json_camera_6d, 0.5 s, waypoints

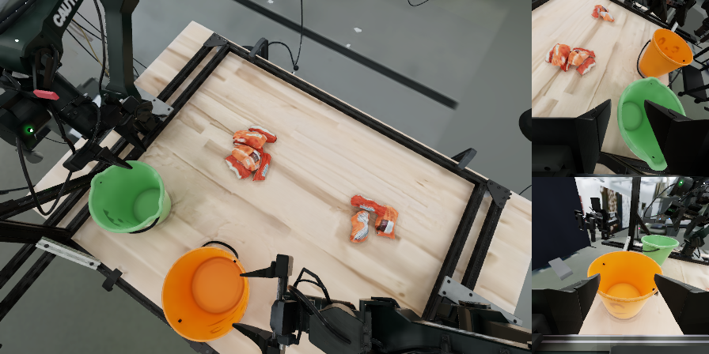R -44 229 484, -95 -3 30, 12 -95 29, 80. L -277 -44 554, 54 60 59, -31 80 -52, 44. Camera 703, 0 -29 -96
{"right": {"position": [-0.044, 0.229, 0.484], "rotation": [-0.275, -0.309, -0.911, 0.122, -0.951, 0.285], "gripper": 0.080}, "left": {"position": [-0.277, -0.044, 0.554], "rotation": [0.781, -0.097, -0.618, -0.313, 0.795, -0.520], "gripper": 0.044}}

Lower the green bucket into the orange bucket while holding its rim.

{"right": {"position": [-0.045, 0.238, 0.513], "rotation": [-0.278, -0.306, -0.911, 0.122, -0.952, 0.282], "gripper": 0.080}, "left": {"position": [-0.276, -0.025, 0.601], "rotation": [0.782, -0.100, -0.616, -0.313, 0.792, -0.525], "gripper": 0.044}}
